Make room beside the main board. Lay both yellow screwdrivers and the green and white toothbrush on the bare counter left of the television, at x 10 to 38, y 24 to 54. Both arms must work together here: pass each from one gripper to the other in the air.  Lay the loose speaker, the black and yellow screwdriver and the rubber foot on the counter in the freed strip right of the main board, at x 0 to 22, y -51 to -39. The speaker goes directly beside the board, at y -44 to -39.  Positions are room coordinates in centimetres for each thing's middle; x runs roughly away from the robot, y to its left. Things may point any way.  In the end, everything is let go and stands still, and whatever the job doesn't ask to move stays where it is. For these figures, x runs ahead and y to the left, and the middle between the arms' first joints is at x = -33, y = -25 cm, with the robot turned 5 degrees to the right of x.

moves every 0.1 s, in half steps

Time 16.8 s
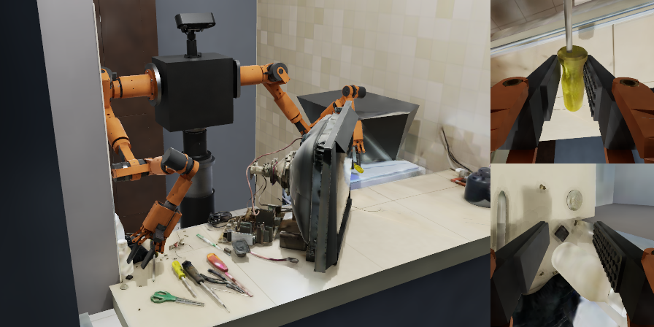C520 R417703581449583478423444468041e413654656 L620693756510591459597499524020e580675831

L581530398500458500490
L581530398500458500490
Re510498507 L581528398500462500490
Re510498507 L585528400500462500490
L587528412500472500490e535474435
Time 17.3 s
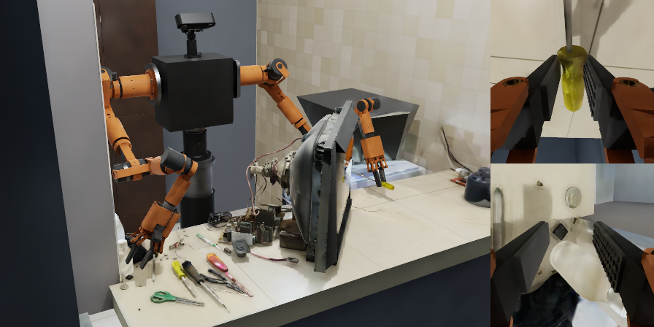C520 R416703581449583479423445468041e414653657 L642702730524591466582500557020e586675807

L588528422500484500490e542464454
L569520451501492498490
L545510470
L521506486e519482503
L506500497e513488514
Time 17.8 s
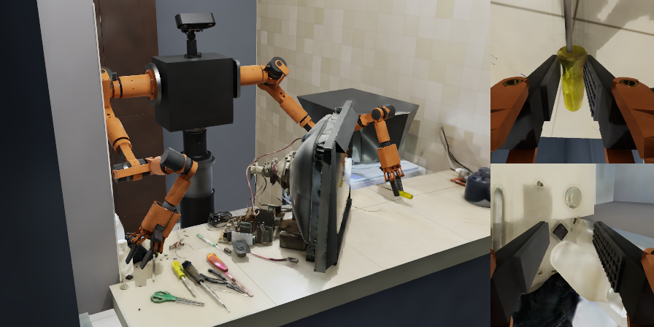C520 R416703581449583479423445468041e414653657 L655706721526591467579499562020e593669800

hold
hold
hold
R498502499500500500460
R498504499500500500460
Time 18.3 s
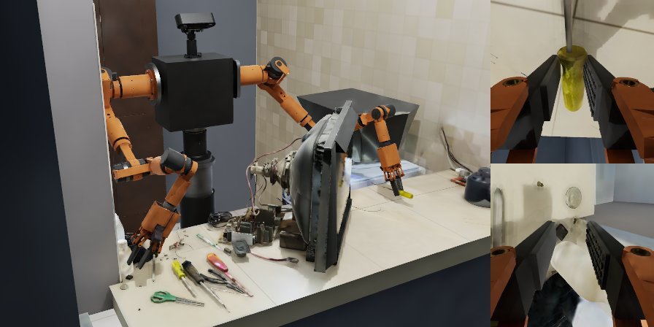C520 R416703581449583479423445468018e414654657 L655706721527591467579499561020e594668801

R496504498500500500473
R496504500500500500493
R496504500
R496504498
R498504499
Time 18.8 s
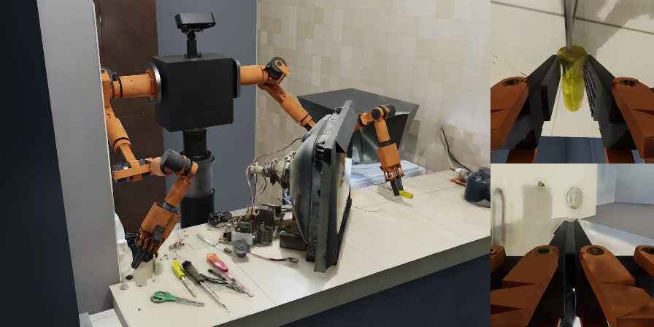C520 R416704581449583479423445468000e413654657 L655706721527591467579499561020e594668801

R497502501
R496502500
R496504498
R497504501
R497504501500498500500
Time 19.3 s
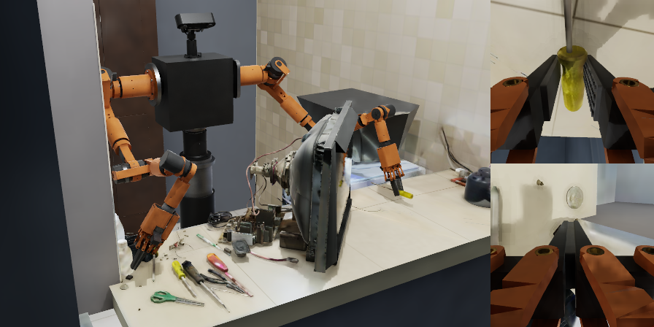C520 R415705581449583479423445467000e413655657 L655706721527591467579499561020e594668801

R496504500
R496504498
R496504498
R496504498
R496504498e507502508
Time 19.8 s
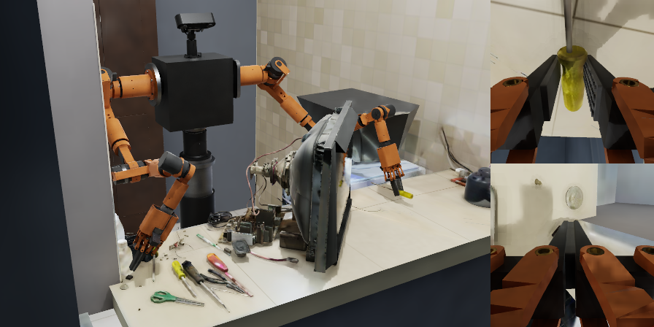C520 R414706580449583478424445467000e412656658 L655706721527591467579499561020e594668801

R496504498e506504510
R497504501501498498500
R497504501
R497504501
R496504500
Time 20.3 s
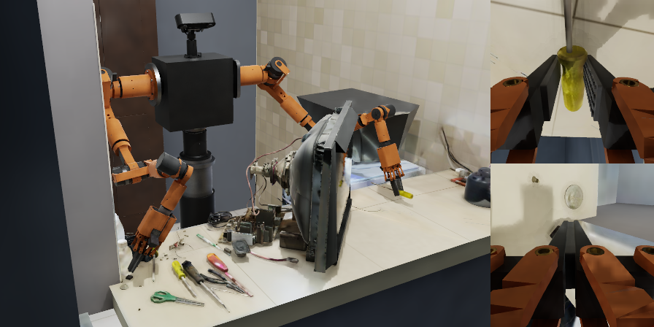C520 R413707580450584478423445466000e412657659 L655706721527591467579499561020e594668801

R496502498
R496504500
R496504500
R498504499
R498504499
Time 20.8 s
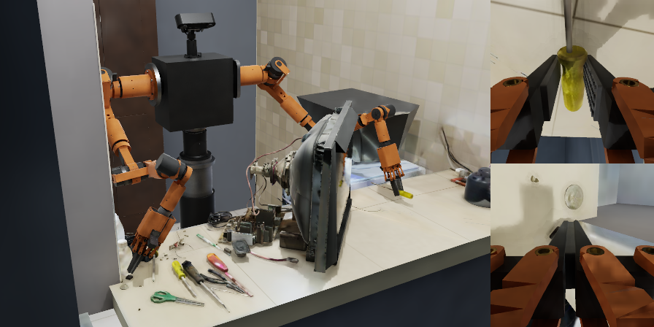C520 R413707580450584478424445466000e412657659 L655706721527591467579499561020e594668801

R496504500
R496504500
R496504498500498500500
R496502498
R496504500
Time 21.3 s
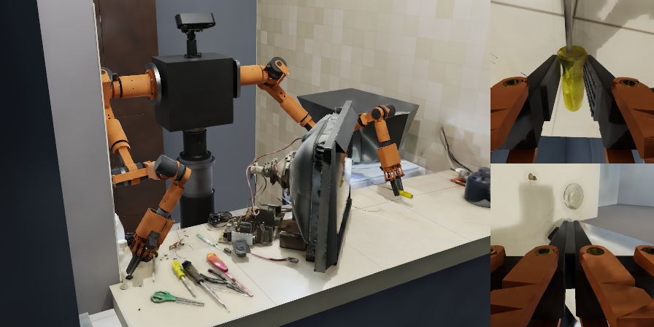C520 R412709580450584478424445465000e411658659 L655706721527591467579499561020e594668801

R497504501
R498504499
R496504498
R496504498
R497504501
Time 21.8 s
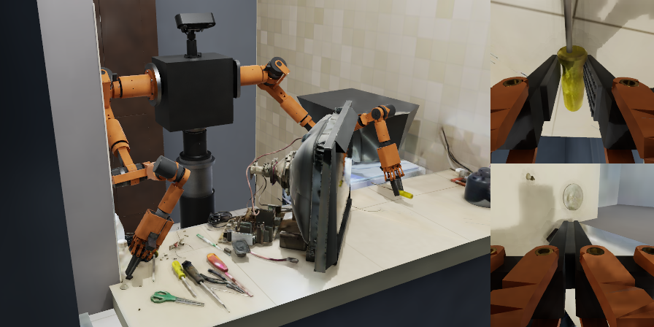C520 R411709580450584477424445465000e411659660 L655706721527591467579499561020e594668801

R497504501
R498504499
R496504498
Re508500506
R497502501e507500508
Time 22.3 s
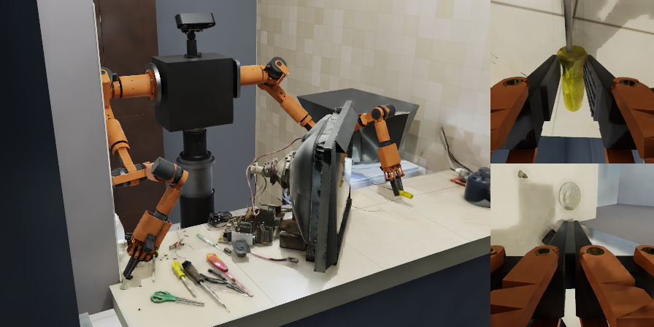C520 R410710579450584478424445466000e411659660 L655706721527591467579499561020e594668801

R496504500
R498504499
R496504498
R496504500
R497504501
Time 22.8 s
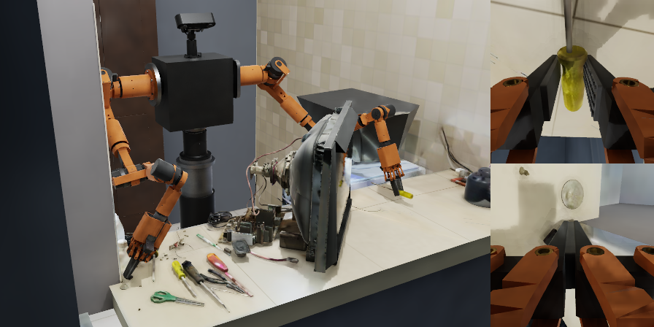C520 R410711580450584478424445465000e411659661 L655706721527591467579499561020e594668801

R498504499
R498504499
R498504499
R496504498
R496504498
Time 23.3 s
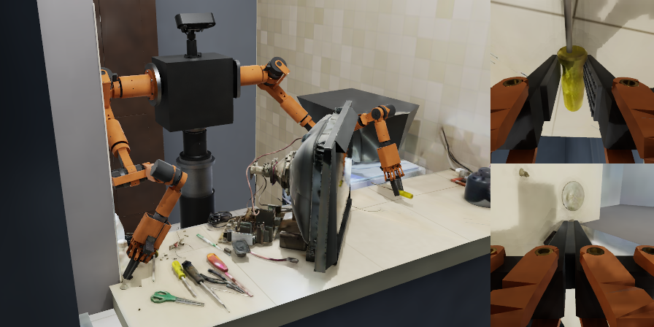C520 R410712579450584477424445465000e410660661 L655706721527591467579499561020e594668801

R496504498
R498504499
hold
R497502501
R496504500
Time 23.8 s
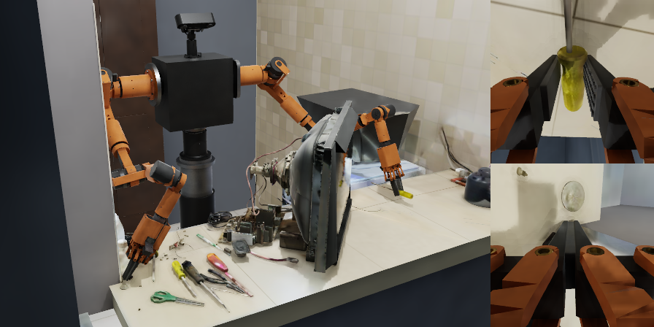C520 R409713579450584477424445465000e410660661 L655706721527591467579499561020e594668801

R496506498
R498504499
R498502499
R498504499
R496504498
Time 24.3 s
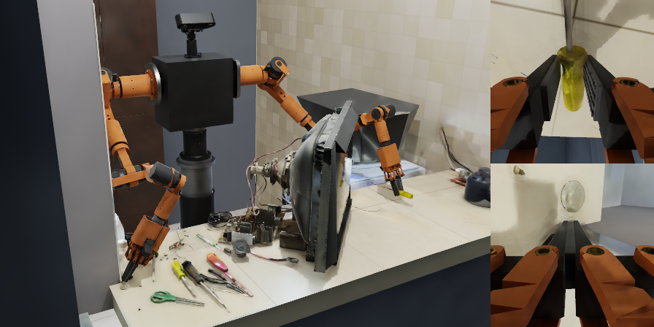C520 R408714579450584477424445465000e410660661 L655706721527591467579499561020e594668801

R498504499
R498504499
R498504499
R500500500
R500500500
R499500502
R501498503
hold
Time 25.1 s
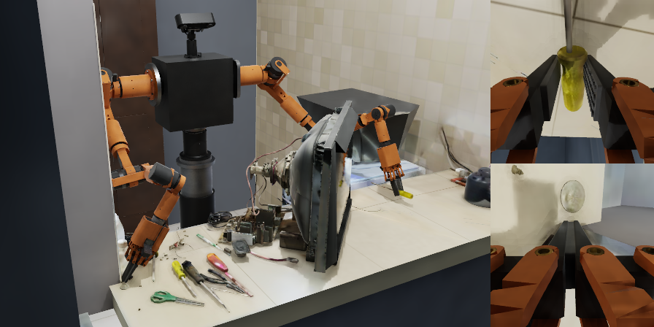C520 R408714579450584477424445465000e410661661 L655706721527591467579499561020e594668801

hold
hold
R509500505 L516506491
R519500510 L531512480
R527500514 L548518469e529468488
R534500518 L559522461e537458486
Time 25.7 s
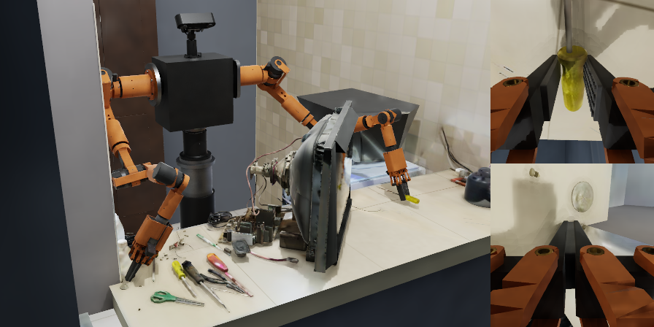C520 R412714580450584477424445466000e411660662 L662710716526591468579499561020e597665799

R534500518 L544522476
R531500519 L522524489
R524500515 L506516497
R519500510 L501506498e515484519
R517482507496514495514 Le517480523
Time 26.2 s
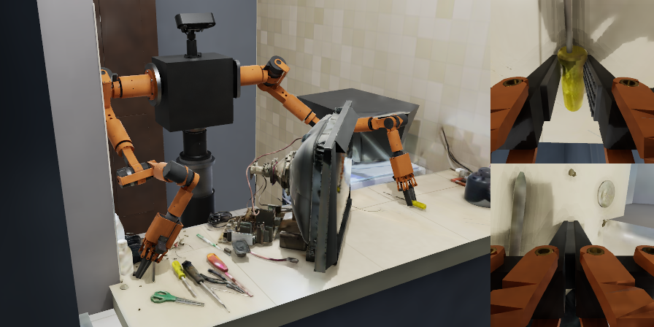C520 R418714583450584477424445466000e415659664 L667713713527591467579499562020e600661798

R513466505491528491508 L503500504
R512466502486548484517
R512474502480564478509
R510480503478570477516
R507486504479572475510 Le510488512
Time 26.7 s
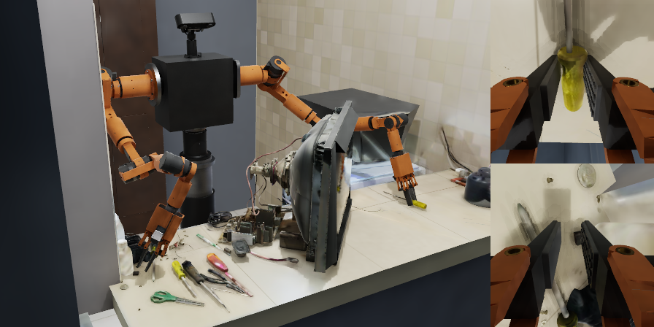C520 R422708585457589488411460521021e418651659 L667713713527591467579499561020e601660800

R505492503479570475511 Le510486515
R505496503479570475507
R504500505479570475508
R503502504478570477505e486514501
R503504504480566478500e485520503
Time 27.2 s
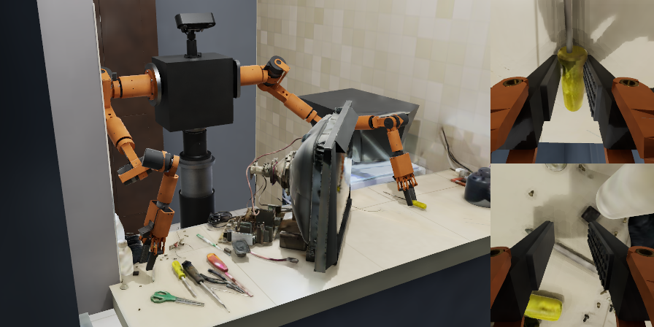C520 R424707586472596493440488579031e417651658 L667713714527591467579499561020e602658801

R501504503482560479500
R499504502488542485500
R499502502493524492500
R502500501497510496500
hold
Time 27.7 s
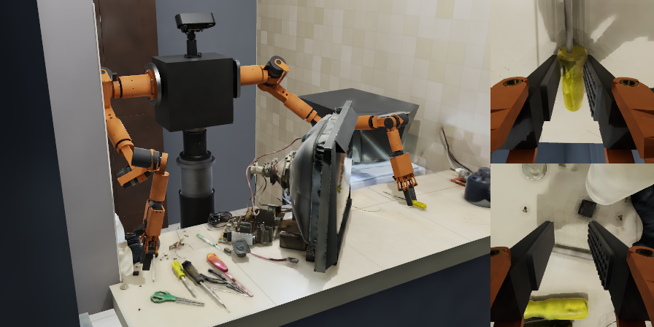C520 R423707586479597492464500593032e416654660 L667713714527591467579499561020e602658801

hold
hold
R494504503499512506500
R488510505497524510500
R483514507497536514500
R477516508497544519500
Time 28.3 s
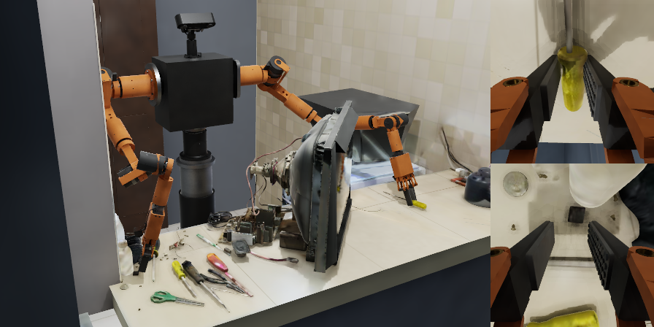C520 R420709588471596495482499598032e417652659 L667713714527591467579499561020e602658801

R481518506497532514500
R485520503498518508500
R486522501501508503500
R488520501
R494512499500500500495
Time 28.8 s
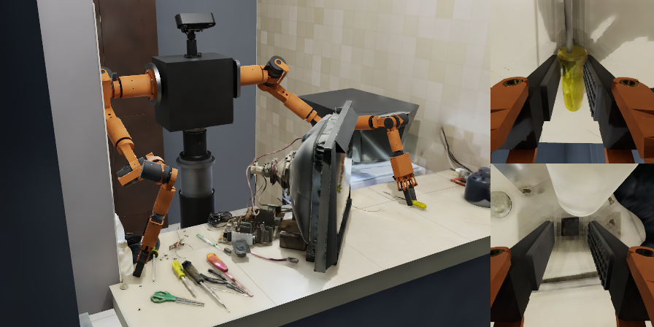C520 R417714589464593500498500600031e416651658 L667713714527591467579499561020e602658801

R498504499500500500495
R500500500500500500495
R500500500500500500492
R500500500500500500495
R500498500500500500492e493504496
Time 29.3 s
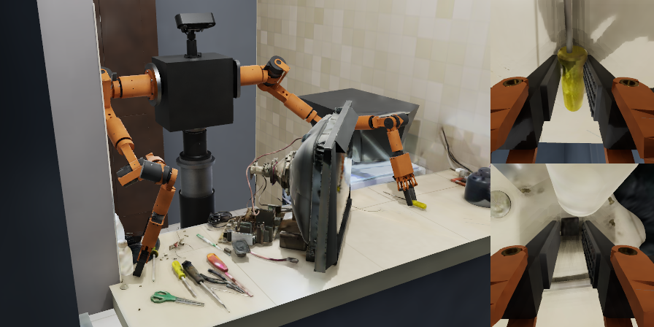C520 R417714589464593500498500600020e416651658 L667713714527591467579499561020e602658801

R500500500500500500492
R500500500500500500495
R500500500500500500493
R500500500500500500495
R501500498500500500495
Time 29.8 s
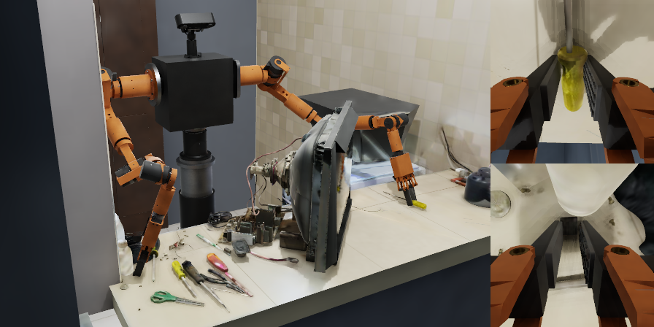C520 R417714589464593500498499600016e415651657 L667713714527591467579499561020e602658801

R500500500500500500506
R500500500
hold
hold
R517490502500498500500 L500498500499500502521
R532478503500496500500 L500498500499500502521
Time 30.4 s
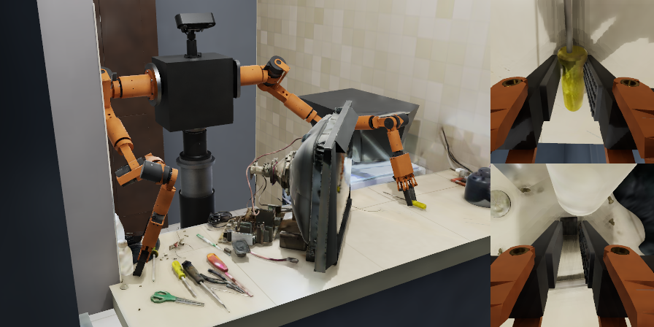C520 R418713589464593500497499600016e416652658 L667714714526591467579499562028e602658802

R541458513500476500500 L492474511500502500519
R550438522500456500500 L482448522500502500505
R555458533500440500500 L445438536501508503500
R556482539498428499500 L410438545503516506500
R555498545498426499500e487566559 L390454550506522510500
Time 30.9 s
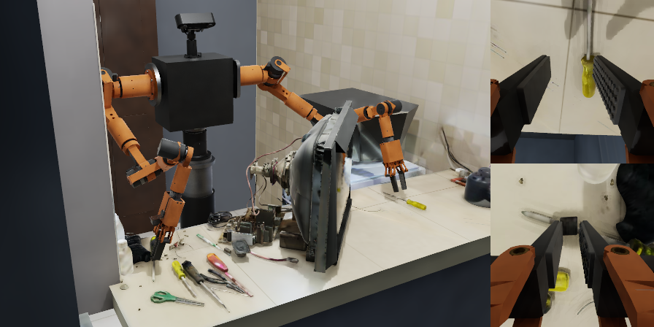C520 R432704595470594481448500585016e421658669 L653700721520592466584501554039e603657810

R555500545500426500500e473562547 L384464549506524510500
R554502544500424500500 L379470549506526510500
R553502541500426500500 L381470550506526510500
R552502543500426500500 L379470549506526510500
R554502544500426500500e459538517 L379468549506526510500
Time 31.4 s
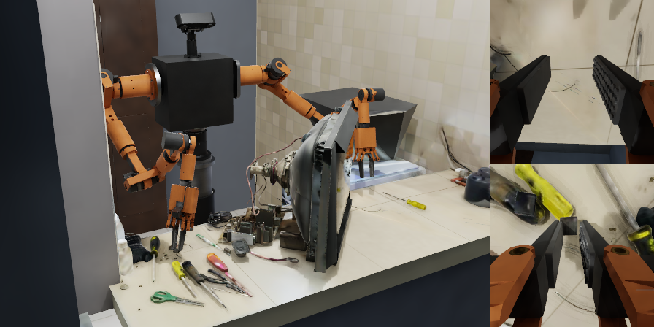C520 R447703607489594466405500530016e415671681 L621691733504595468594508534039e602657820

R558506544500424500500e455536508 L375472540503534508500
R558510544500424500500 L373476535501540507500e484518505
R558520544501438498500 L369484521495554504500e482524495
R557530542501450498500 L365488508492566503500
R549536535500464500500 L370498493487572500500
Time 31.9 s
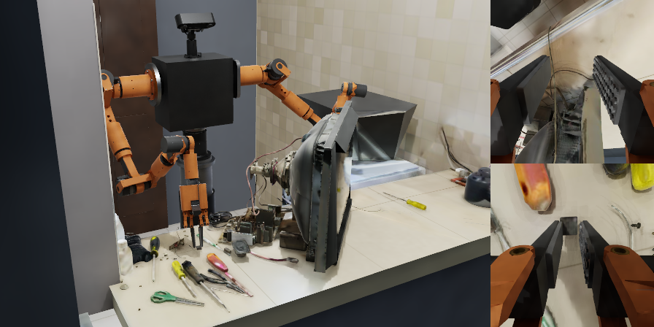C520 R462708618510594467404501473016e407678684 L587686739485593468598511485039e598661820

R540538528500476500500e481514510 L378506479483578498500
R522532514500488500500e481512501 L376510464484572496500
R505526503 L375508454485564494500
R500514500500498500516 L374506447485548494500
R499502502500500500516 L376506444488536493500
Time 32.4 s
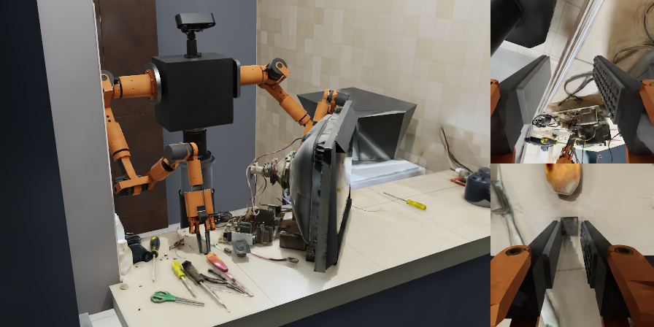C520 R466714621513594467407501465023e404680685 L553689729470590469575502433039e592668805

R499500502500500500512 L381506439490526493500e455534393
R500500500 L382504436491518495500e444532387
R497476510 L382504433491514495500
R495450522504496502500e506486476 L381504435492514494500
R502456544517480511500e522470455 L388502438492512494500
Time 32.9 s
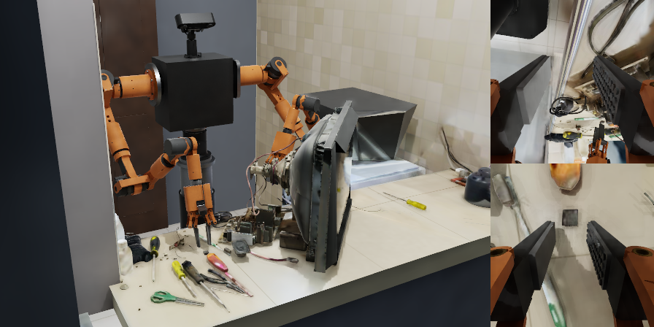C520 R465709625512595471408500461029e406678683 L522690712470590467564493423039e579674778

R510468557529466518500 L396502440492510494500
R510484557533462520505 L423502457494508494500e440508439
R513490557533462520505 L449502473496506498500e454508462
R510506541526474516500 L479502489
R507514526516484508500 L495500497
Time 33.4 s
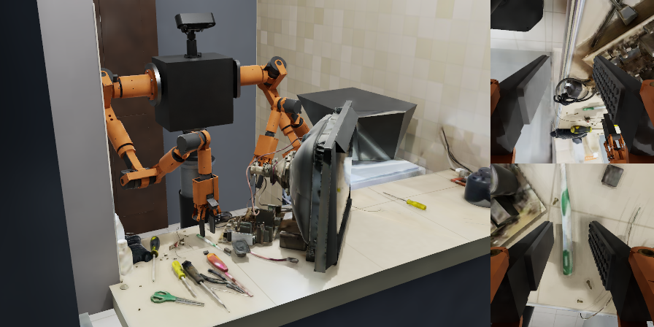C520 R467707637501600498423500436033e414668673 L508691704471589465559488421039e568675766

R502510513507492504500
R501502503
hold
hold
R502518501
R504536502500502500500
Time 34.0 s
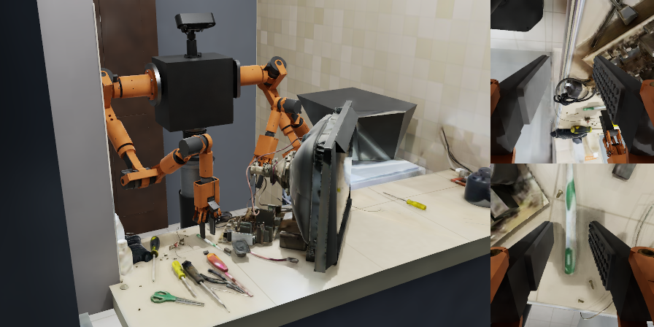C520 R467710639500600500425500434033e414668674 L508691704471589465559488420039e568675766

R501538503500502500496
R499532502
R500518500500502500468
R500506500500502500471
R500500500500500500484e492498489
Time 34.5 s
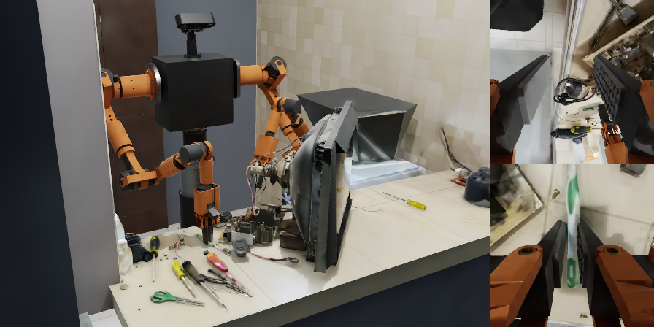C520 R467715639500600500423500436010e413670676 L508691704471589465559488420039e568675766

R500502500500498500491e492498489
R500500500500498500491
R502500501501500498491
hold
hold
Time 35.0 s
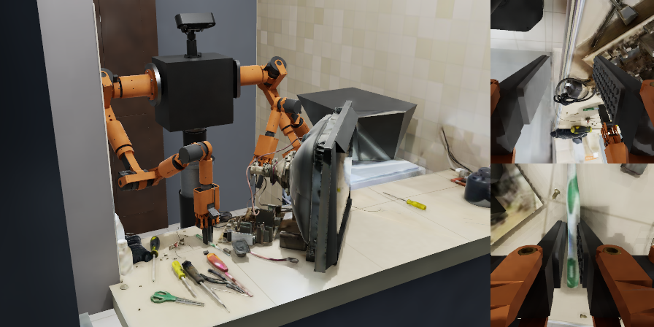C520 R467715639500600500424500435010e412670675 L508691704471589465559488420039e567675764

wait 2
R498474504500522500491 L483494484503494499500
R494448506500542500491 L467490469505488498500
R498434529504566502491 L440480446509480500500
R505426546506584501491 L424474430512474499500
R510442566507586499491 L413468420512472499500
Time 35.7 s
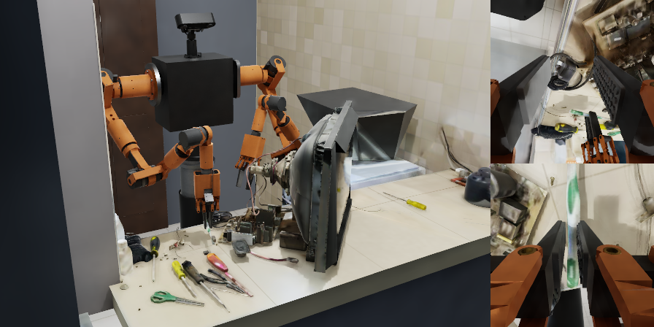C520 R467701646500600503401500486010e420667679 L495687691477592468573494432039e553669747

R510460575510586498491e532498546 L411468419513472500500
R507472576510580498491e524502544 L417470427512474499500
R507474567510572498491 L425472433510476498500
R504482548507550499491 L446480453507484499500e472438447
R504488531505530498491 L466486471504490500500e501448460
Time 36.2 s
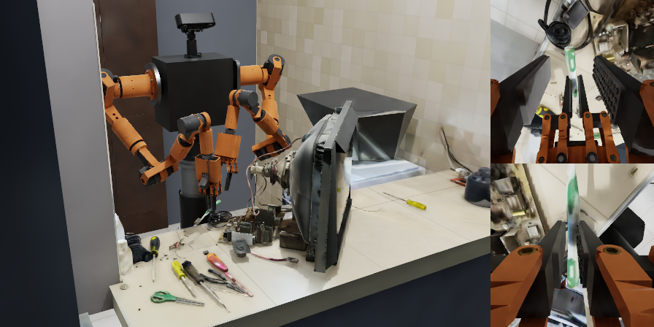C520 R470694662505599509411500546010e427666690 L477681675484595473586499448039e535655729

R501496514503514499491e496502498 L488492485
R500500504e492504489 L496498495
hold
hold
hold
L494526494
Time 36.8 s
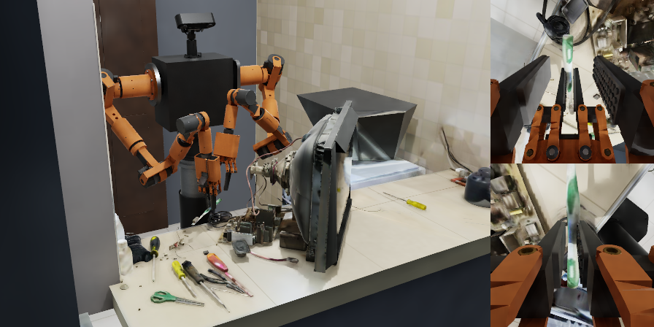C520 R470694663506599510414500551010e426667690 L476681673485595473586499450039e536653727

L486552488
L486558488502500501488
Re487502477 L490554488502498501488e522502505
Re483504473 L495532493500498500463e530488495
L502510496499500497473
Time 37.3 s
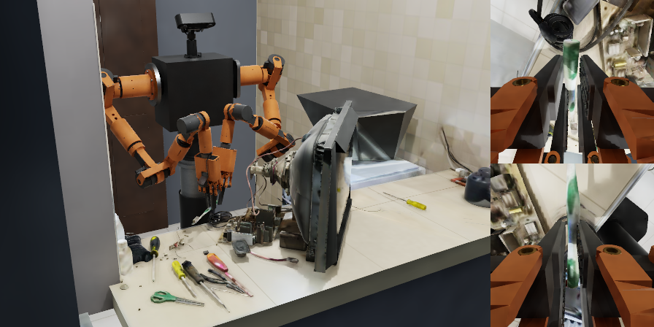C520 R470694663506599510414500550010e424667687 L474693671485595473587500450014e539655730

L500500500500500500485
L500500500500500500490
R500500500500500500524e490500481 L500500500500500500490e523478490
R501498498500500500525e487500477 L500500500500500500490e528474485
R501472489497496501521
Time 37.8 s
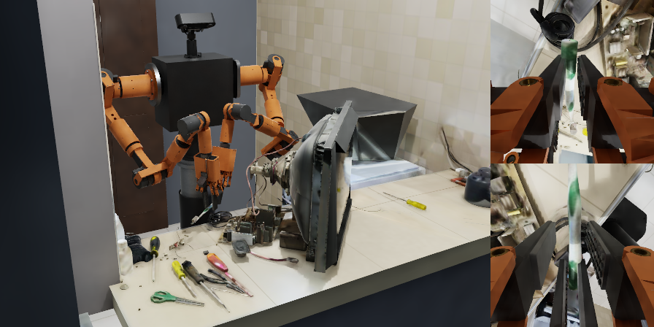C520 R469693662505599510414500550031e422667683 L474693671485595473587500450010e543651728

R499448481497494501505
R505468430485476503500 L520494517502502501490
R512500387475456505500 L539490537504502502490e553494507
R525518371475450505506e473470422 L568484559505502503490e577500520
R535526374477450506506e478470434 L588478574507504504490
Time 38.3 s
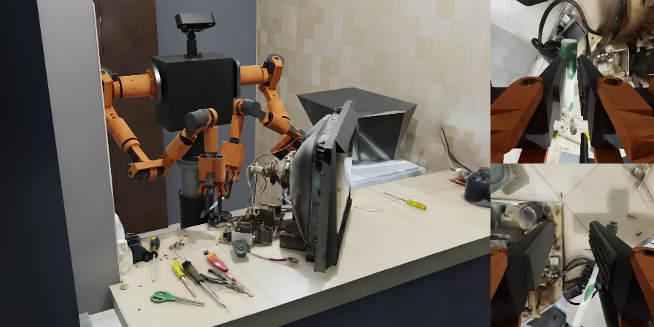C520 R473690640501600495402502519035e422658669 L484690680483596476586502449010e554651731

R557534388483452502519 L598478581509504505490
R578538403491452500516 L596480587508504506490
R589542418496456498527 L598482588506502506490
R591544430499460497518 L597484590506500506490
R560542455499474497515 L595486591505498507490e563532578
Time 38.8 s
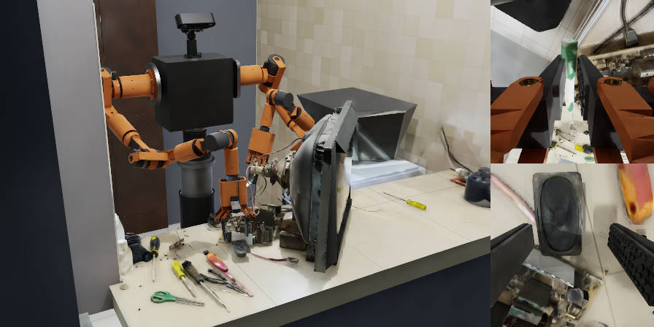C520 R493702617506599489402504479066e425647660 L509684703477596483584511447010e575657747

R530540477498490499506 L595488591505498507490e556534586
R511524492 L594490592504496509490
R503506499 L594490592504496509490
L595492595504496509490
Re508502511 L593492594503494508490
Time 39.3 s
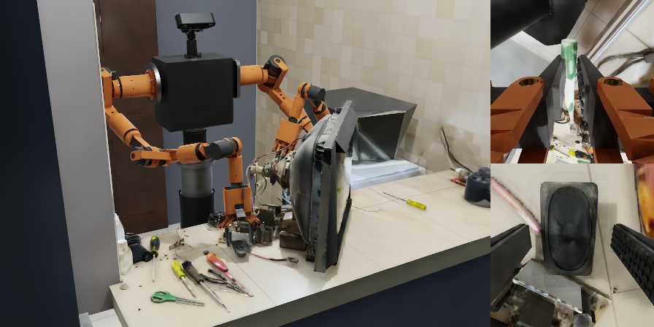C520 R495706616506599489403503476069e426645660 L533681727469594485584519450010e590662775

Re508502511 L593494594500492509490e540516639
L593496594497490510490e528516657
L594504592490486511490
L595510591484482514490
L594516592479478509490
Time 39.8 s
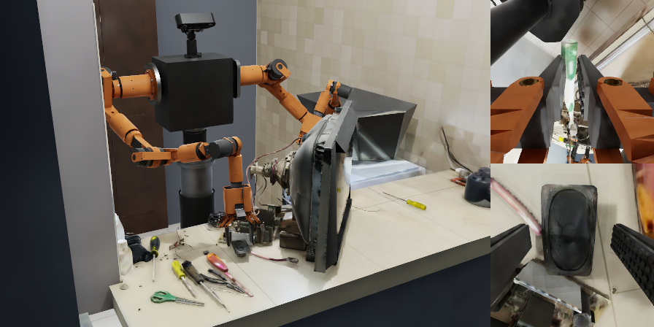C520 R495706616506599489403503476069e427646661 L558681751463588471587522456010e592666821

L591520593476474503490
L589516597483478493490
L589510601493480487490
L593506594501480480490
L596508589505478478490
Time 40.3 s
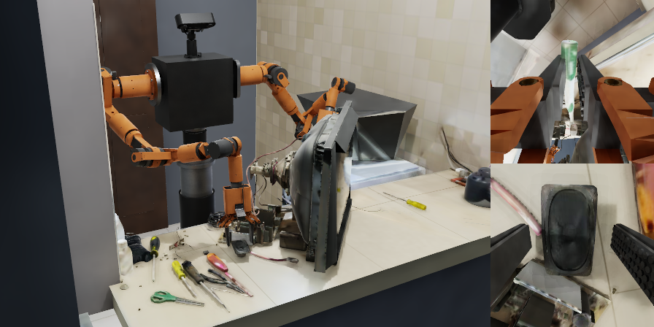C520 R495706616506599489403503476069e427646661 L580683773477587457595510469010e574666855

L603520532506462480490
L604534478506444485490
L587538429505440491490
L568540400504442497490
Re506502510 L557538388501446498490
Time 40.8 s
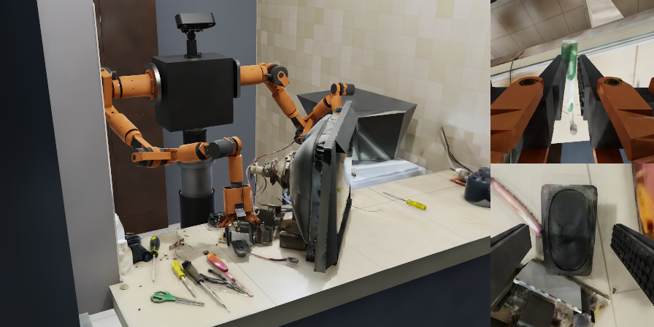C520 R495706615506599489403503476069e427646662 L605693763509591459598500521010e575671846

Re506502510 L554538386501446498490
L556538385502448501490
L560538387502450501490
L567534402501466498490
L576532416501480498490
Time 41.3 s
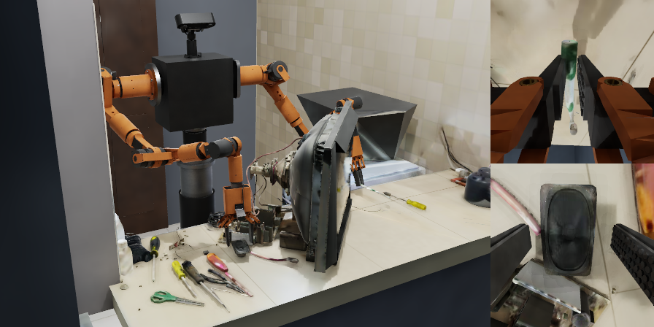C520 R495706616505599489403503476069e428646663 L621704736524592468581500559010e582676819

L565522446500490500490e536478471
L543512466e536472501
L523504490
L506500497
hold
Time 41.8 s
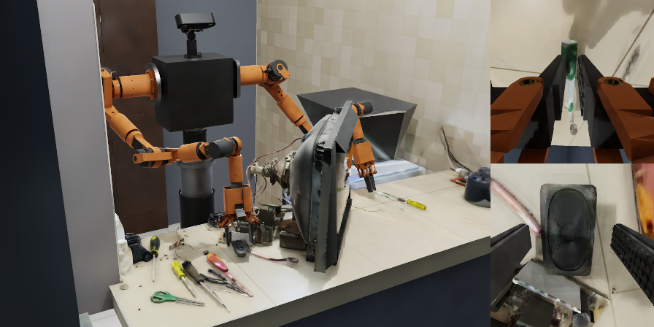C520 R495706616506599489403503476069e428646663 L630706730525591468579499561010e587673815

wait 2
R504516502500502500500 L516506491
R506534506501506498500 L533512481
R507536504 L549518472
R503534499 L559522466e532474487
R501518498499500502460 L541524474e528474503
